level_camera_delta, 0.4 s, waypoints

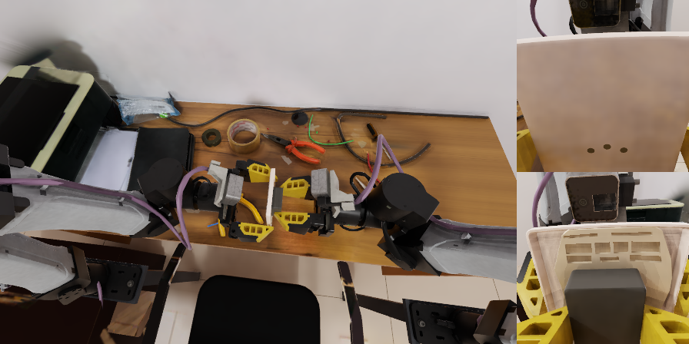R 23 388 120, -99 3 12, 12 2 99, 40. L 2 397 126, 99 0 -11, -11 0 -99, 94. Camera 552, -5 90 43, 100 5 0

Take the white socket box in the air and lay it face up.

R500500500501500500480 L500503501499500501501
